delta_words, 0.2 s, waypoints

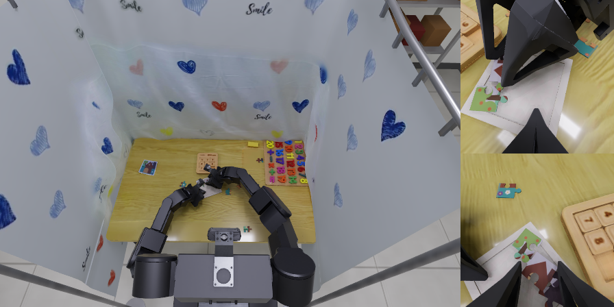R -103 1262 686, -68 71 19, 29 2 96, 39. L -125 1273 620, 58 66 48, 63 0 -77, 0. Camera 1288, 1 83 56, 100 -1 0

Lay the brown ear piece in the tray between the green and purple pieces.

R left 5 down 2 away 2 tipaway 1 close 5 L down 4 near 2 tipnear 1
